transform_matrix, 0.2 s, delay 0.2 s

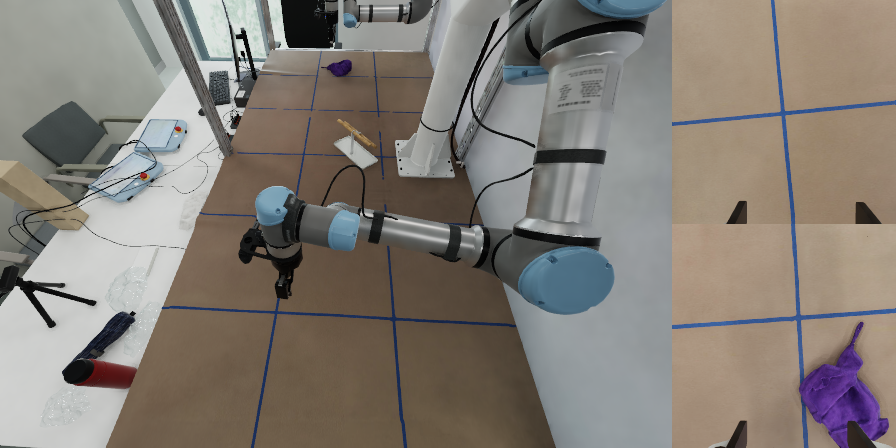R 485 -791 192, -2 8 -100, -7 -99 -7, 88. L 517 774 234, 4 5 -100, -11 -99 -5, 87. Camera 380 1056 917, 3 -57 -82, -100 -4 -1
right matrix: 0.997 -0.074 -0.018 0.485 -0.073 -0.994 0.076 -0.791 -0.023 -0.074 -0.997 0.192; gripper: 0.088
left matrix: 0.994 -0.106 0.039 0.517 -0.108 -0.993 0.048 0.774 0.033 -0.052 -0.998 0.234; gripper: 0.087

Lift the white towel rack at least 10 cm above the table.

left matrix: 0.921 -0.375 0.108 0.565 -0.387 -0.912 0.139 0.588 0.046 -0.170 -0.984 0.196
